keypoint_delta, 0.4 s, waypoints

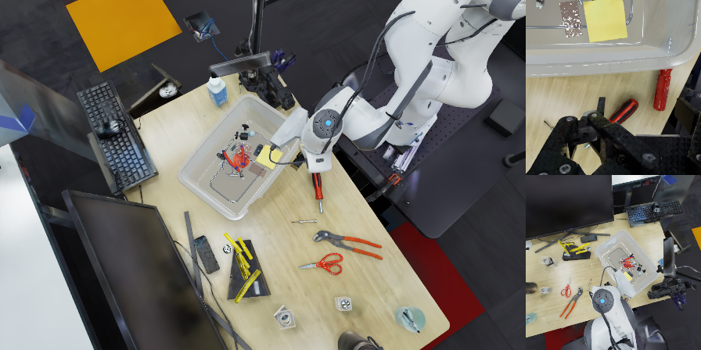R 136 1083 384, -4 99 12, 63 -7 77, 79. Camera 1252, 0 96 28, 100 0 0

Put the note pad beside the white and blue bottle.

R435492499491498491494499511
